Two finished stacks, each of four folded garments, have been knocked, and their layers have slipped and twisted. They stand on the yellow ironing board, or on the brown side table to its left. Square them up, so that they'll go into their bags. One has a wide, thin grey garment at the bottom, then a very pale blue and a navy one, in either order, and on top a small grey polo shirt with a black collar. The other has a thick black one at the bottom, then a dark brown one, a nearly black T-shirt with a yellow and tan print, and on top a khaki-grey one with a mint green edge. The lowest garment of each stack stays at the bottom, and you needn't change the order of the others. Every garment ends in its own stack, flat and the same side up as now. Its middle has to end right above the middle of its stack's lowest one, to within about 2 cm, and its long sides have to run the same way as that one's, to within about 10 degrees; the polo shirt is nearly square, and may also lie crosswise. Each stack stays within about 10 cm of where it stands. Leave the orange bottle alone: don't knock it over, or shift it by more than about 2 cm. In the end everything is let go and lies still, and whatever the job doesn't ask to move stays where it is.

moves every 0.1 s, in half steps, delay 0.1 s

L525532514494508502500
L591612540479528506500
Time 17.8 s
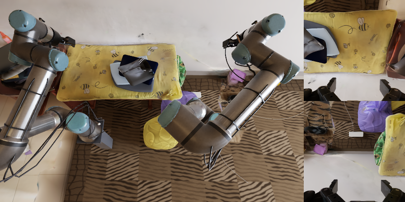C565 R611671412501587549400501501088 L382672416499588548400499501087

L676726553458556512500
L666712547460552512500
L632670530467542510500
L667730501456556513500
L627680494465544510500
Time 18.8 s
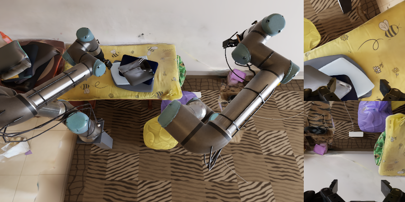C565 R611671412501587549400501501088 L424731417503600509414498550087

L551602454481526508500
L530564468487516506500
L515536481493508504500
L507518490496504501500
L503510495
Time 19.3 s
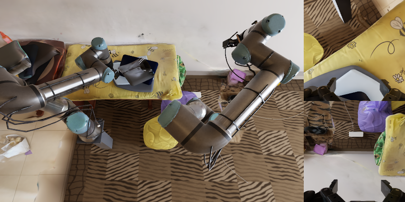C565 R611671412501587549400501501088 L429743412500600501419499559087

L501506498
hold
hold
hold
R499500504
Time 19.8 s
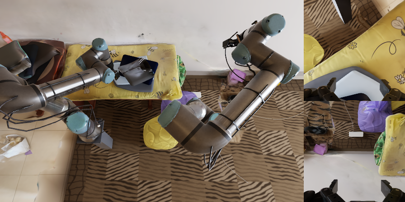C565 R611671412501587549400501501088 L430744411500600500420500559087

R496496516497502505500
R492494536494502508500
R485490563489504514500
R475490593487506518500
R461496624481508522500
R442506657476510524500
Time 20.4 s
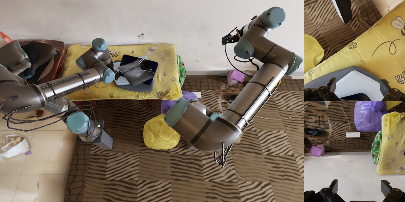C565 R609670419497589545400496502088 L430744411500600500420500559087

R415522685471510523500
R381544712467512522500
R398542670473510516500
R364564682471512515500
R326590689470512511500
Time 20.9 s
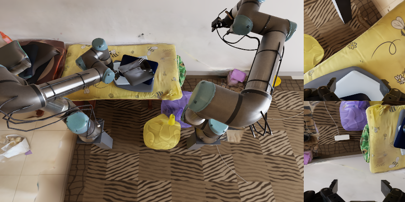C565 R597674445488594532402484509088 L430744411500600501420500559087

R353576652475510507500
R309604660472512504500
R353582616480508502500
R303612624477510500500
R345590591483508499500
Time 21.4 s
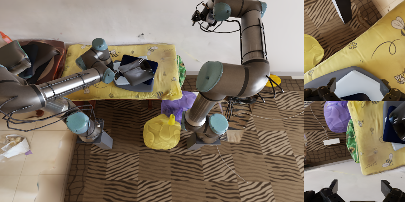C565 R571688470486597519403482518088 L430744411500600501420500559087

R291624599480510497500
R335598571484508496500
R284632574481510493500
R332604551488506493500
R282638547485508492500
